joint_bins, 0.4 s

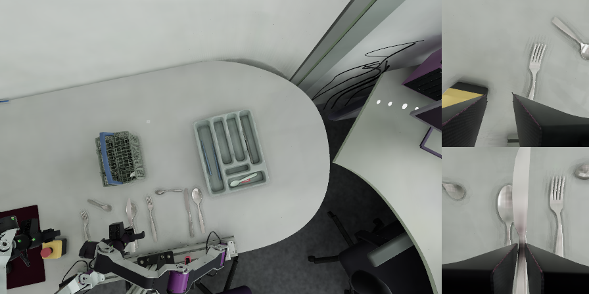R joints 69 116 92 -61 12 70, 179 66 99, 21 -1 -98, -2 -100 0, 10. L joints 19 88 65 -73 -2 15, 223 376 129, -9 0 -100, 7 -100 0, 25. Camera 348 -358 1094, 10 -2 -99, -20 -98 0

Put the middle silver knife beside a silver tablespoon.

141 161 175 111 129 142 0 128 128 128 128 128 128 74
